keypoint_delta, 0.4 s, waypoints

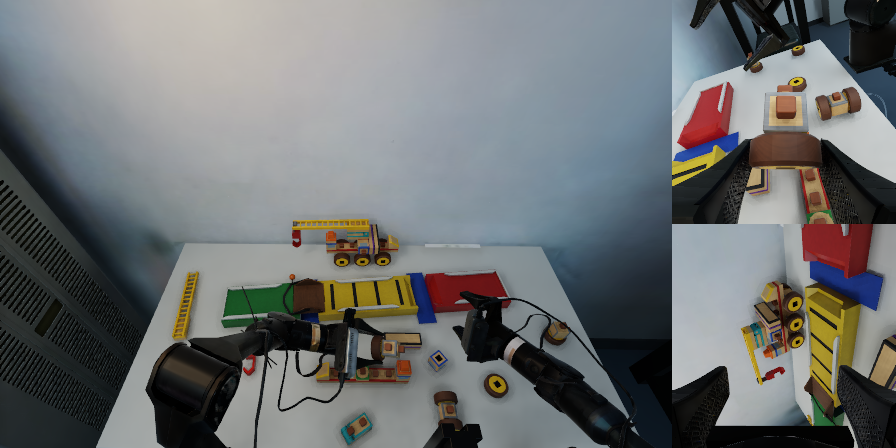R 273 684 386, -41 40 82, -9 88 -47, 82. L 79 720 325, 93 38 1, -11 29 -95, 51. Camera 872, -1 72 70, 100 1 0

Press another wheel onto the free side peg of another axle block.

R544509524637558505528517499 L500498499504486537496509460
